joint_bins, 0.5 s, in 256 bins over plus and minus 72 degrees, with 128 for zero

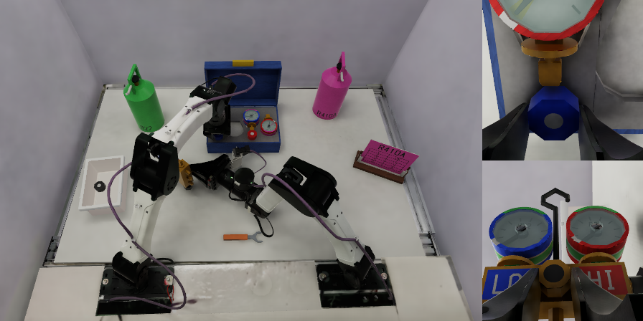R joints 51 132 57 76 0 89, 322 155 86, 62 78 0, 1 0 -100, 22. L joints -29 134 123 -59 -10 -26, 460 83 79, 39 0 -92, 0 -100 0, 32. Camera -173 20 939, 52 -1 -85, -2 -100 0

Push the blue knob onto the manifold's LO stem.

128 128 128 128 128 128 0 128 130 149 108 130 132 0
